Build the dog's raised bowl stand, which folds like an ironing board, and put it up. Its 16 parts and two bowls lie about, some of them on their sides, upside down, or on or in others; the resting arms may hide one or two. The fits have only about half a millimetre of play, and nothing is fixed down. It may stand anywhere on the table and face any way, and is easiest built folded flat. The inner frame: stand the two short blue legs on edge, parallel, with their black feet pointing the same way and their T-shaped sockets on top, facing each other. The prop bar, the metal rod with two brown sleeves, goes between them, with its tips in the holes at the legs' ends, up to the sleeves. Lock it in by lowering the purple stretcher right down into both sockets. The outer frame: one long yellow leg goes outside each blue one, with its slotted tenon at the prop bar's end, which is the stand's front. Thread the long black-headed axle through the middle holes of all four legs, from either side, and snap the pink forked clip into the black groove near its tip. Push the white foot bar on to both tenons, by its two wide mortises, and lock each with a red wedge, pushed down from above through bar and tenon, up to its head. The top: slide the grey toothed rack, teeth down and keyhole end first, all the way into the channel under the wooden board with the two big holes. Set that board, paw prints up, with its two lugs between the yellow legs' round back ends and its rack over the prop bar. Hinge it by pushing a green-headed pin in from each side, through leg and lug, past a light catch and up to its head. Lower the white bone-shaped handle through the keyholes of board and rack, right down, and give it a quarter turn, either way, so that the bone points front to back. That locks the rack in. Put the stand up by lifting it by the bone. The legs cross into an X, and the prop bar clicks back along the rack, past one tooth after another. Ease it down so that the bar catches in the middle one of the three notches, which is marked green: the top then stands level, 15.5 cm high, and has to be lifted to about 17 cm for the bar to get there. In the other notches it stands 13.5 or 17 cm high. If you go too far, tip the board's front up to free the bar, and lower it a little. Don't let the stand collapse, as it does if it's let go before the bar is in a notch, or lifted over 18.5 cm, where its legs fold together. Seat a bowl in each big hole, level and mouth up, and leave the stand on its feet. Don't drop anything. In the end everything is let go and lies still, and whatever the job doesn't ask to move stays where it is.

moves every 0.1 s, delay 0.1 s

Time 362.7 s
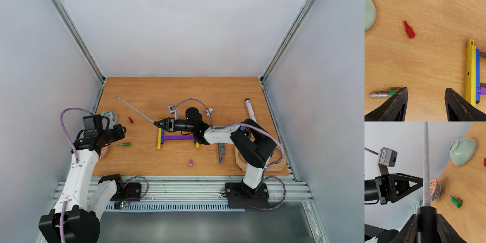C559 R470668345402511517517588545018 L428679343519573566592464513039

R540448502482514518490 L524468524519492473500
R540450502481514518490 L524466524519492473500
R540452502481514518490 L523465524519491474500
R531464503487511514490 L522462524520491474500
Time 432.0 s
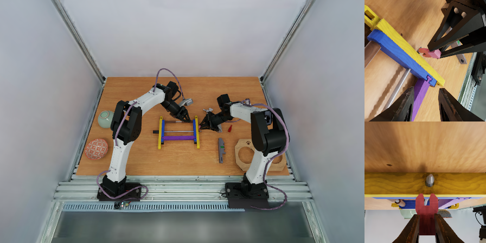C559 R525705357429570496504499400015 L511696362568566468542429444026

R501502499
R501502499
R501502499
R501502499
R501502498
R501502498
R501502498
R501502498
R501503497
R501504496
R501504495
R501504496
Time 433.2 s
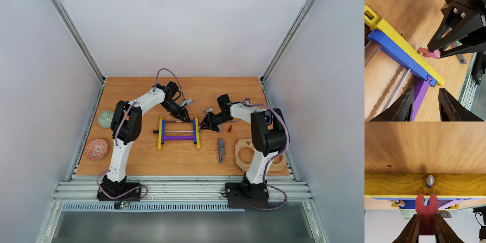C559 R526705357429570496504499400015 L511696362568566468542429444026

R501504498
R501504499
R500505499
R500506499
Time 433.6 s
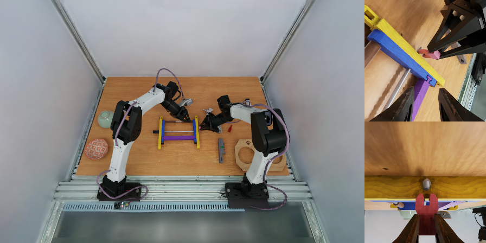C559 R526706356429570496504499400015 L511696362568566468542429444026

R500505499
R500505499
R501504499
R501504498
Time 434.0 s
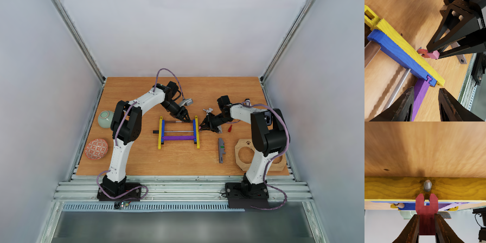C559 R526706356429570497504500400015 L511696362568566468542429444026

R501504498
R501504498
R501504499
R500504499
R500503499
R500503499
R500503499
R500503500
R500503500
R500503500
R500503500
R500503500
R500503500
R500502500
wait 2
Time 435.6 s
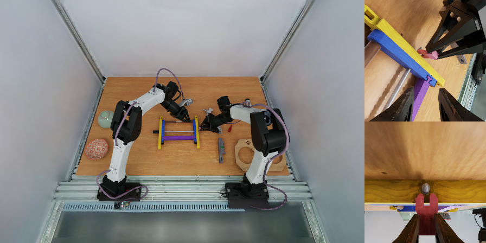C559 R526707356429570496504499400015 L511696362568566468542429444026

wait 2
R500501500
R500502501
R500503501
R500504500
R500503501
R500504500
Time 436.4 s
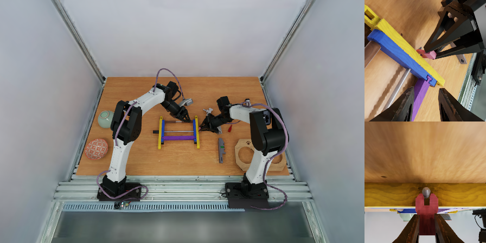C559 R526708356429570496504499400015 L511696362568566468542429444026

R500503500
R500503499
R500502499
hold
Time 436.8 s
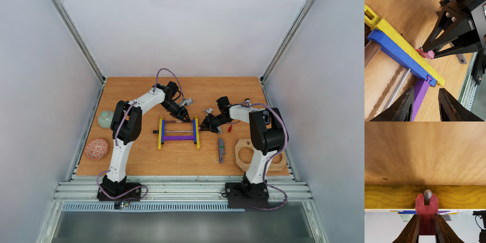C559 R525709356429570496504499400015 L511696362568566468542429444026

hold
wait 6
R501502500
R502503501
R502505501
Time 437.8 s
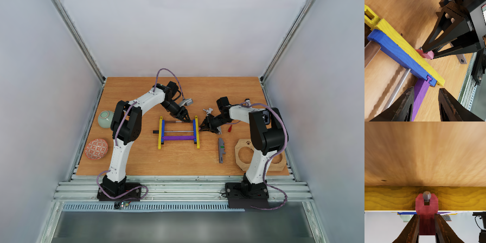C559 R526709356429570496504499400015 L511696362568566468542429444026

R502506500
R502507500
R503509500
R503507500
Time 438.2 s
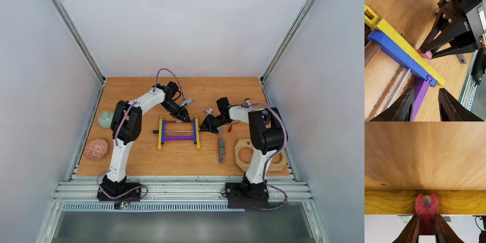C559 R525710356429570496504499400015 L511696362568566468542429444026

R503504500
R503504500
R503504500
R503504500
R503504500
R503504500
R502504500
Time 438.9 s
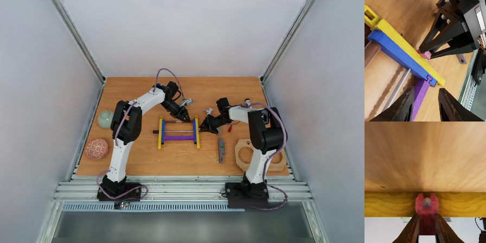C559 R525711356428570496504499400015 L511696362568566468542429444026

R501504499499500500514
R502504499499500500506
R502504499499500499505
hold
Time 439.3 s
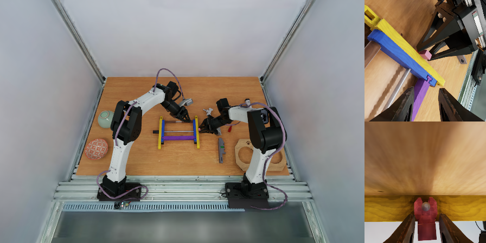C559 R525712356428570496504498400022 L511696362568566468542429444026

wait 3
R505497501
R508493501
R512490501
R515487501
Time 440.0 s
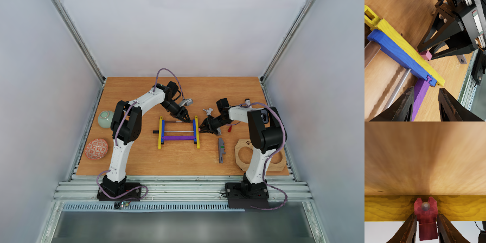C559 R526712356428569496505499400021 L511696362568566468542429444026

R522481503500501499511
R527475504501501499511
R532473506506497495520
R534472509512492492513
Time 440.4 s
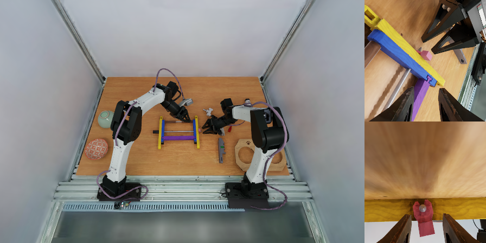C559 R532712355429570495504496400034 L511696362568566468542429444026

R533472511517487489520
R534472511520484487513
R535475510521483485508
R536477510522482484500
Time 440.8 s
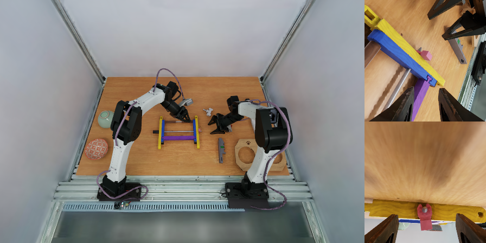C559 R543710357438578496516507402056 L511696362568566468542429444026

R536477511522482483500
R537477513523482483500
R538477514523482483500
R538477515524482483500
